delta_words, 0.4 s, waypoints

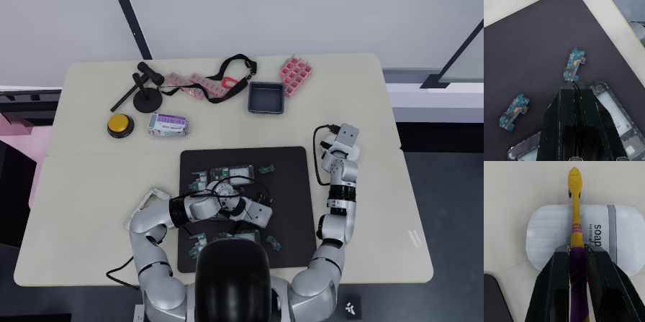R 268 934 426, 28 75 60, 90 1 -44, 12. L 35 898 186, 58 75 -32, -47 -1 -88, 0. Camera 989, -2 92 38, 100 2 0

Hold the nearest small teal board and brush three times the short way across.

R left 13 up 5 near 15 tipaway 1 ccw 1 tipright 1 close 12 L right 0 tipaway 0
